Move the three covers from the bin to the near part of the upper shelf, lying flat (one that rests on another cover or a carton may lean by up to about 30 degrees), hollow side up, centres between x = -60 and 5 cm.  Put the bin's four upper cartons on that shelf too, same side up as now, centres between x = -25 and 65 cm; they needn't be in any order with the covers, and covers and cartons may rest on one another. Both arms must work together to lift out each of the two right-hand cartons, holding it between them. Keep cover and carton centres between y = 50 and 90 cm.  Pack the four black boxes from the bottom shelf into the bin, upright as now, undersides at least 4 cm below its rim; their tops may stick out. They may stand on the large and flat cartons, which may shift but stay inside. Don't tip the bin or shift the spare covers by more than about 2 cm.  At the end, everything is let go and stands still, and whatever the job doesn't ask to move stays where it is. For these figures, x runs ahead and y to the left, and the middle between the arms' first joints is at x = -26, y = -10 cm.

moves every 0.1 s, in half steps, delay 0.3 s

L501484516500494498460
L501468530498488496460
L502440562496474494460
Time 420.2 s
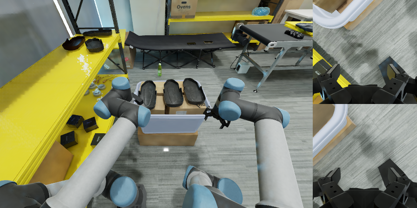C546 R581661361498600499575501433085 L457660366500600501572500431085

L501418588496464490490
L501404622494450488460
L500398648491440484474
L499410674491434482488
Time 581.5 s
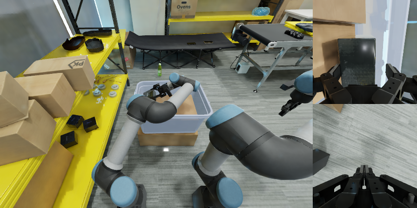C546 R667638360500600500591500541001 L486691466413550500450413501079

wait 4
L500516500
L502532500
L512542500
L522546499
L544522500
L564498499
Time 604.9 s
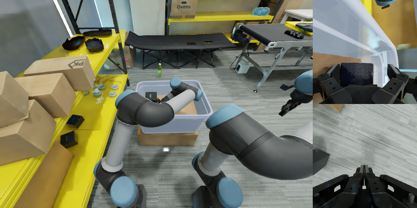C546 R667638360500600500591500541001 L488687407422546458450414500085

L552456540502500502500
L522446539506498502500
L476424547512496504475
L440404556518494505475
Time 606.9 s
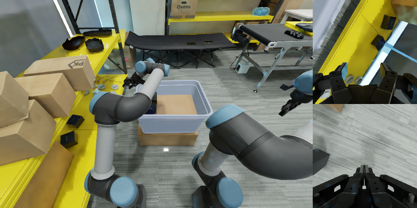C546 R667638360500600500591500541001 L433665458427567489446433449060

L484516507
L492514504
L496512502
L498508502
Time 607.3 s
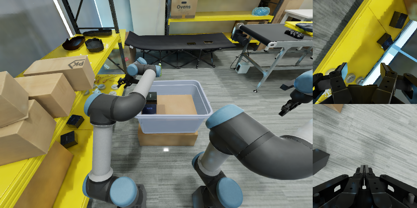C546 R667638360500600500591500541001 L420670465433573493443442442060

L500504500
hold
hold
hold
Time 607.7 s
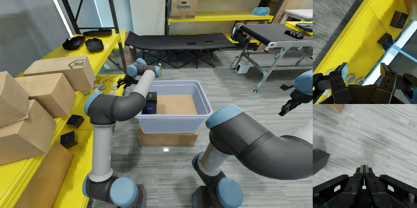C546 R667638360500600500591500541001 L419672465433574492443442442060

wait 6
L455528522506492488500
L408560544509486478500
L364590551509476472500
L334612555509470470500
L322624545505466472500
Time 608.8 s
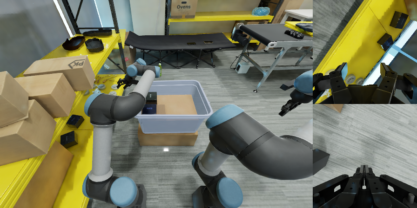C546 R667638360500600500591500541001 L418673466433574492443442442060

L315632535501462476500
L315634527499460478500
L313636521497460482500
L312634515497460482500
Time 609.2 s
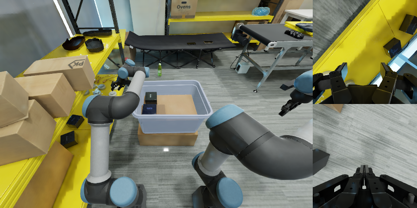C546 R667638360500600500591500541001 L400684472444582488444451433060

L310632511499462482500
L306626500503466480500
L303620488509470478500
L301610472515474477500
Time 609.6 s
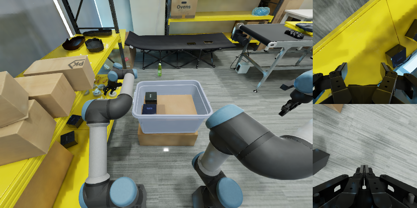C546 R667638360500600500591500541001 L378700475453586479451455425060

L298602458519476475500
L298590444523478475500
L297580432525480475500
L299568420527480475500
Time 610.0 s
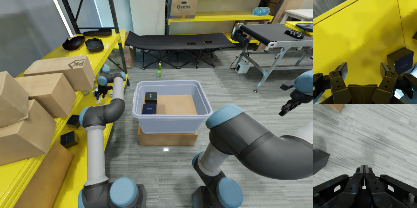C546 R667638360500600500591500541001 L355713475464590476458461418060

L298560412529482475500
L300552404531482477500
L302546398533482479500
L304540392537482481500
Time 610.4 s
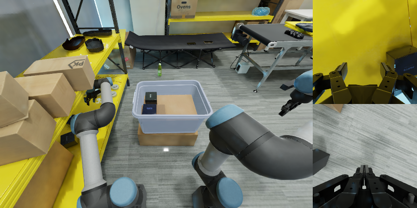C546 R667638360500600500591500541001 L331722467475595483462474411060

L305536388539484482500
L311534387539484484500
L318532391539484486500
L342528406536484489500
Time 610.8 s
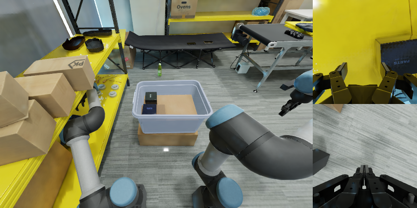C546 R667638360500600500591500541001 L308727456485599495468490406060

L365526419532486489500
L406518444524490491500
L438514462516494493500
L465510477508496498500
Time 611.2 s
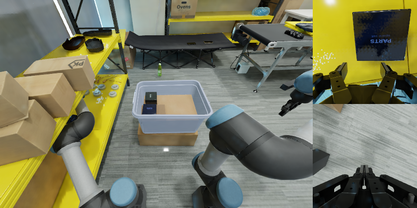C546 R667638360500600500591500541001 L287730444491599510474508404060

L482508489
L490508492
L494508496
L496508496
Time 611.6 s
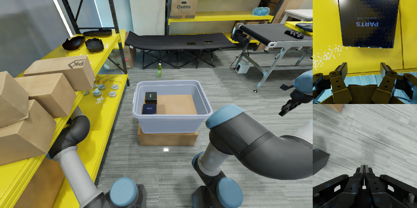C546 R667638360500600500591500541001 L278731439493598518477516404060

L498506498
L500504500
hold
hold
